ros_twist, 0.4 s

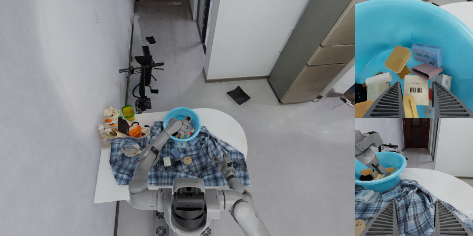R 384 -249 175, 88 16 -44, 18 -98 0, 77. L 653 -27 78, 47 -13 -87, -44 -89 -11, 63. Camera -160 44 1444, 56 0 -83, 0 -100 0

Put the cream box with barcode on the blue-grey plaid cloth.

right_twist: {linear: {x: 0.000, y: 0.000, z: 0.000}, angular: {x: 0.00, y: 0.00, z: 0.00}}
right_gripper: {position: 0.078}
left_twist: {linear: {x: 0.016, y: -0.004, z: -0.058}, angular: {x: 0.04, y: 0.12, z: 0.01}}
left_gripper: {position: 0.056}
